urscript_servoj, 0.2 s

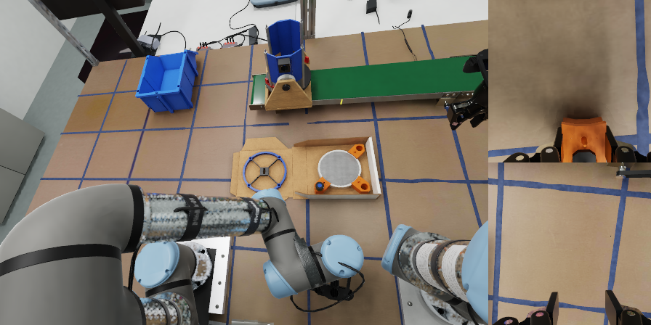R joints 65 -99 121 -112 -88 -31, 417 -416 178, 0 0 -100, 12 -99 0, 47. L joints -157 -103 -132 -35 92 117, 51 -68 21, 0 0 -100, 8 100 0, 39. Camera -2 2 859, 40 24 -89, 9 -97 -22
servoj([1.1268, -1.7340, 2.1184, -1.9557, -1.5317, -0.5478]) # right
rq_move(120) # right
servoj([-2.7489, -1.8000, -2.2967, -0.6143, 1.6032, 2.0508]) # left
rq_move(142) # left

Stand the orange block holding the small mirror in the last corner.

rq_move(119) # right
servoj([-2.7485, -1.7701, -2.2888, -0.6539, 1.6033, 2.0511]) # left
rq_move(254) # left
